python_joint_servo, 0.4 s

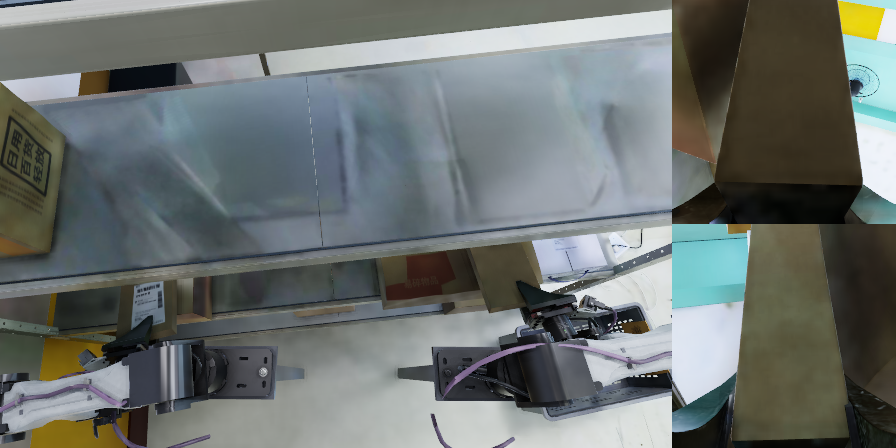R joints -81 191 83 5 -75 -18, 192 -405 -297, 95 20 -24, -22 -13 -97, 35. L joints 101 191 86 14 69 1, 110 494 -318, 92 17 -36, 36 6 93, 29. Camera -2 8 696, 34 3 -94, 0 -100 -3
right.servo_j([-1.419, 3.325, 1.450, 0.083, -1.315, -0.307])
right.gripper.move(0.035)
left.servo_j([1.758, 3.328, 1.500, 0.245, 1.199, 0.018])
left.gripper.move(0.029)

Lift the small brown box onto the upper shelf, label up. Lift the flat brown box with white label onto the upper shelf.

right.servo_j([-1.432, 3.281, 1.448, 0.064, -1.294, -0.308])
right.gripper.move(0.000)
left.servo_j([1.776, 3.277, 1.481, 0.191, 1.218, 0.032])
left.gripper.move(0.000)
